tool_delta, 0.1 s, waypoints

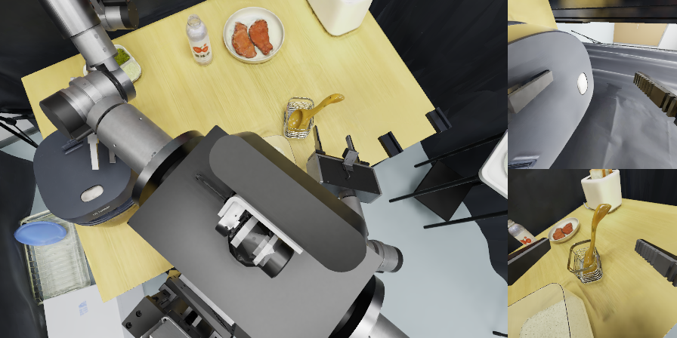R 198 759 261, -4 40 91, 93 36 -12, 91. L -339 696 180, 0 38 -93, 8 -92 -38, 91. Camera 973, 0 97 22, 100 0 0

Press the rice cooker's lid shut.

R498501503500498500501 L500500500500500499501
